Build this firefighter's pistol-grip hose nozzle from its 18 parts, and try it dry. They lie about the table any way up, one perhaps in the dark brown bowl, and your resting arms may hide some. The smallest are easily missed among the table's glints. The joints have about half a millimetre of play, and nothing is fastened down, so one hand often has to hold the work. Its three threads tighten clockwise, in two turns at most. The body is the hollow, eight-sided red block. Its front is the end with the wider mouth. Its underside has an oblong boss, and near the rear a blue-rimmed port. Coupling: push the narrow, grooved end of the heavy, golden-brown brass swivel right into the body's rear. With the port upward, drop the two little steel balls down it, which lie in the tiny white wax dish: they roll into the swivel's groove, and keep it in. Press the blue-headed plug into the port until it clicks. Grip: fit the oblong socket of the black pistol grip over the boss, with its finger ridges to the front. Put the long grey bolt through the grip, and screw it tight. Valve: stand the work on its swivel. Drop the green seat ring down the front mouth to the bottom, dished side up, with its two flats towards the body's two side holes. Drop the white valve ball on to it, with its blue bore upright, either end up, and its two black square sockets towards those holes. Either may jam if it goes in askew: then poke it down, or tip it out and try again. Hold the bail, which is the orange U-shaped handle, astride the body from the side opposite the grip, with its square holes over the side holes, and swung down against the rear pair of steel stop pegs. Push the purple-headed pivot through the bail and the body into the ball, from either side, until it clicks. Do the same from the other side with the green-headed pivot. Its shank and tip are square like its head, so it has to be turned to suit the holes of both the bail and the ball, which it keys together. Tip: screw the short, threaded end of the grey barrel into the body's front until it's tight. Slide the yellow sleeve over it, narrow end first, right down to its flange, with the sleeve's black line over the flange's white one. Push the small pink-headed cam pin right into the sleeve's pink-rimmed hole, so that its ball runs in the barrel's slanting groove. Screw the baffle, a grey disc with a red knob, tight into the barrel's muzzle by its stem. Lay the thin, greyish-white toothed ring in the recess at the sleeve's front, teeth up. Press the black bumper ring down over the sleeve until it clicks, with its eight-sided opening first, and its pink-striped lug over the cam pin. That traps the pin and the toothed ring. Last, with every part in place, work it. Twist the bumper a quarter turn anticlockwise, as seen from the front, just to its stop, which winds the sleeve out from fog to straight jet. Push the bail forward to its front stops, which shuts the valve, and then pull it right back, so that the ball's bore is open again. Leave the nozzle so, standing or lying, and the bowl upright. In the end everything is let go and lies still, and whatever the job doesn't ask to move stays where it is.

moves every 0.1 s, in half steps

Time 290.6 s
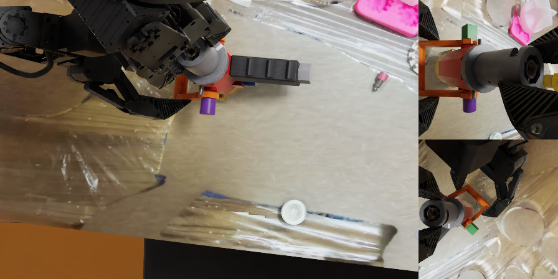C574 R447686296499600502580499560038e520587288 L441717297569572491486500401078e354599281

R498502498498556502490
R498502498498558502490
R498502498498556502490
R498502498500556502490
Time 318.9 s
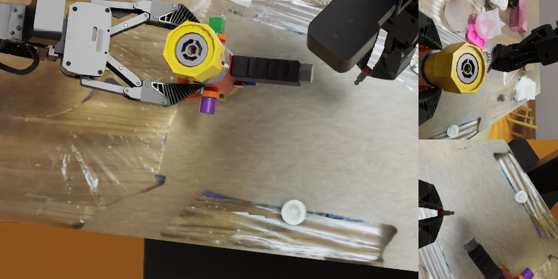C574 R493702292476593471429503570010e547573278 L449697296585551489487500401057e348598278

R469444500492534503490
R468452502493534505490
R472462501492536503490
R472466501492536503490
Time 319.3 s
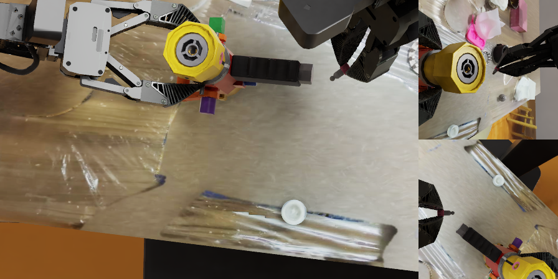C574 R488695292468591473446506584010e551569274 L449697296585551489487500401057e348598278

R472468501492534503490
R472470501492534503490
R472474501494534503490
R472476501492536503490
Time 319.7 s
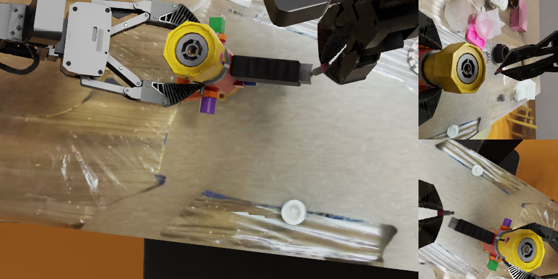C574 R483690291460589477469510594010e554567272 L449697296585551489487500401057e348598278

R472476501492536503490
R470476504492534503490
R466478502492534503490
R464480503492534503490
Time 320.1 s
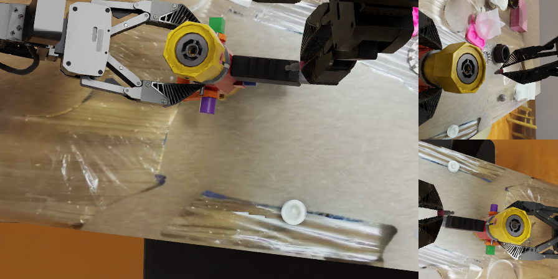C574 R477686291453587484497517599010e556566269 L449697296585551489487500401057e348598278

R459482499492534503490e508512490
R457486498492534503490e505514495
R455492498493526505490
R463500499494514503490
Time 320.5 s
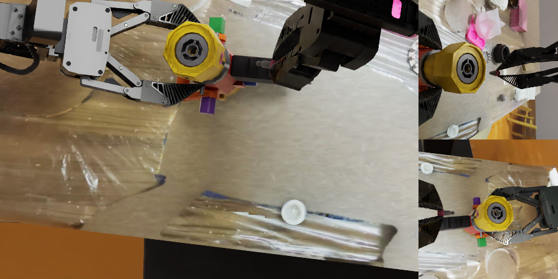C574 R469684291449585490517522596010e557569269 L449697296585551489487500401057e348598278

R470504502496508503490
R474502503498508500490
R478502504498508500490
R480500502
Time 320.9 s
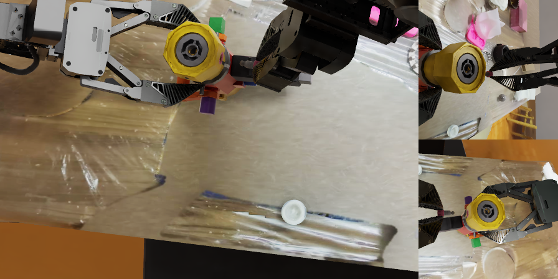C574 R465685291448585491522523595010e554570271 L449697296585551489487500401057e348598278

R482500501498504502490
R482500503498506502490
R482500503498506502490
R486500503
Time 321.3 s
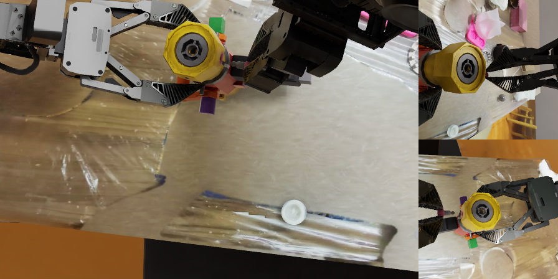C574 R463685291447584492525524594010e553571272 L449697296585551489487500401057e348598278

R492498503
R496498503
R496496503
R496496503
R496496503
R496496503
R496496503
R496498503
hold
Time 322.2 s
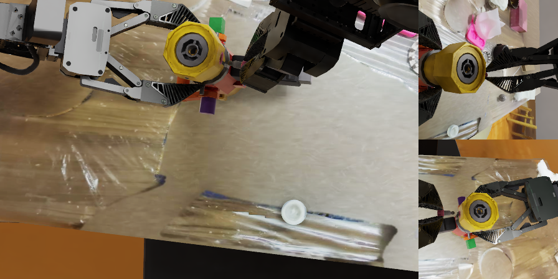C574 R462685292447584492525524594010e553571273 L449697296585551489487500401057e348598278

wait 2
R497498505500496500490
R494498509500494498490
R494498511
R497498507
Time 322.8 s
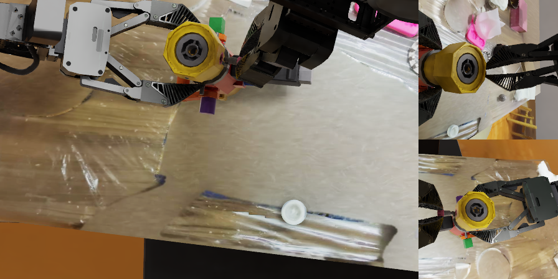C574 R461685293447585491523524594010e551571274 L449697296585551489487500401057e348598278

hold
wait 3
R500498502500498500490
R496498503
R492500503
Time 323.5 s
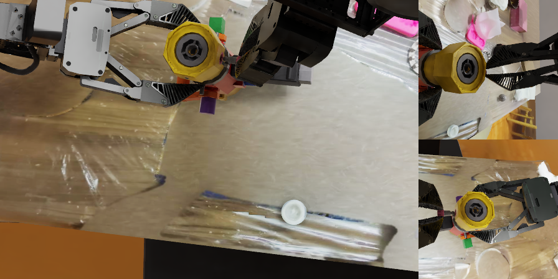C574 R461685293447585490522525594010e551571274 L449697296585551489487500401057e348598278

R489500504
R488500502
R488500502
R488500502
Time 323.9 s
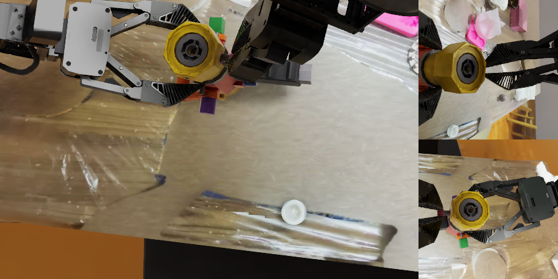C574 R459684294448585490522524594010e550571276 L449697296585551489487500401057e348598278

R486502503
R484502503
R488502502
R494500501
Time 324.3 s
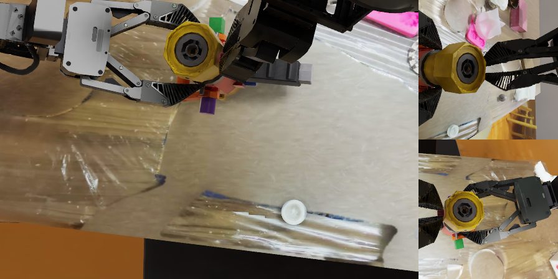C574 R456685294447585490522524595010e548571277 L449697296585551489487500401057e348598278

hold
R496500501
hold
hold
R500500500
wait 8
R500500500500500500514
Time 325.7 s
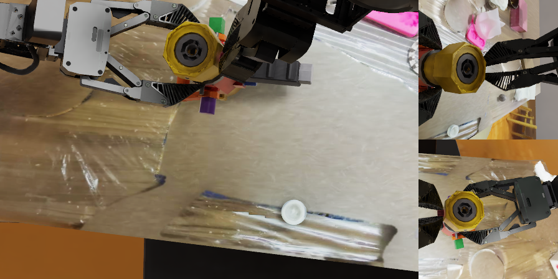C574 R456684294447585490522524594011e548571277 L449697296585551489487500401057e348598278

R500500500500500500509
R500500500500500500507
hold
hold
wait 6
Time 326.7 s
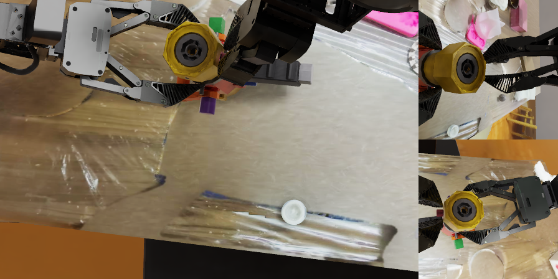C574 R456684294447585491522524594018e548571277 L449697296585551489487500401057e348598278

L500500500500500500516
L500500500500500500516
L500500500500500500514
L500500500500500500507
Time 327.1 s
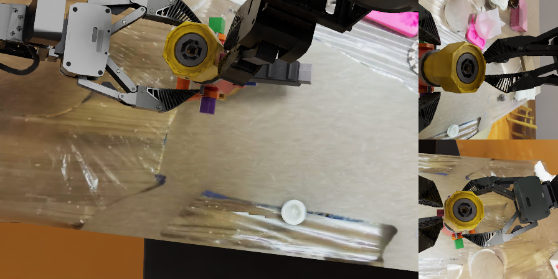C574 R456684294447585491522524594018e548571277 L449697296585551489487500401070e348598278

hold
hold
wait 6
R513480502 L478488504
R527458505 L458476506
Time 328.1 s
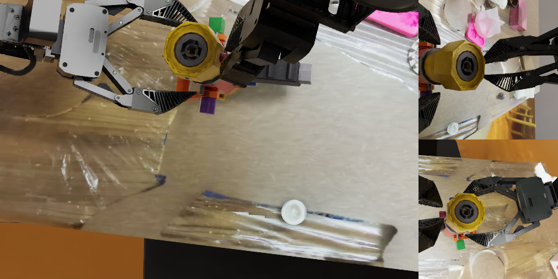C574 R458682294448585490522525594018e550570276 L447696296585551488486500401071e347597278

R543450504 L439464513500496502500
R555456498502502498500 L437458510501494504500
R540476497 L459470508
R543492490500502498511 L466472504499492508500
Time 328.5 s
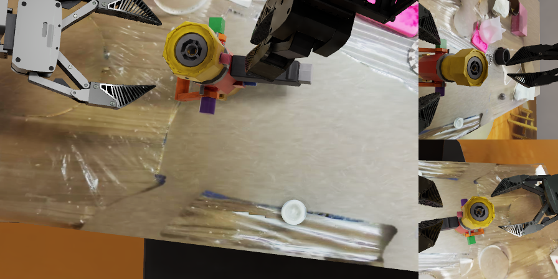C574 R466676293448585490522524594019e557565269 L437690297584553491490499401071e338589273

R557504477497502496511 L461468499498486513500
R568508471497504494509 L456462502500482512500
R564510472499504494508 L465466500501482514500
R564514470499504494506 L471472499499482514500
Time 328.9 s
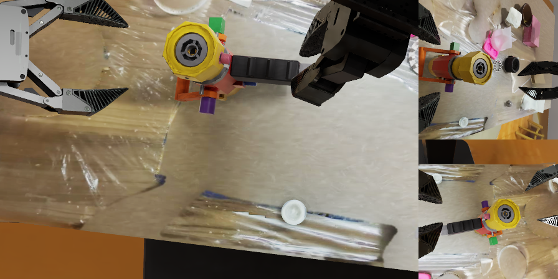C574 R479678287452587490525524594031e563564261 L430685296579562500502498400071e329580267

R564514470497504494500 L476472500499482514500
R564516470497506492507 L474476501501482514500
R564520470499506492506 L477476498501484514500e470480459
R559520469499504492500 L477478498499484514500
